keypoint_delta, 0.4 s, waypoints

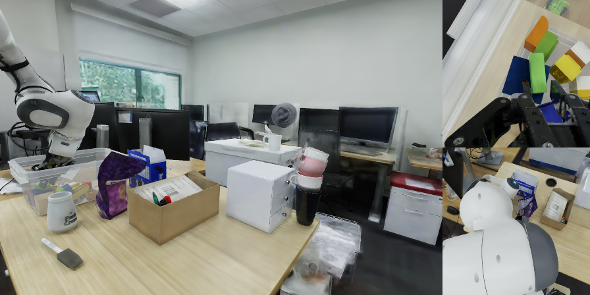R -595 282 711, -49 86 9, 20 1 98, 29. Camera 360, 1 19 98, 100 -3 0

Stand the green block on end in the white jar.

R496504502501501493499500503
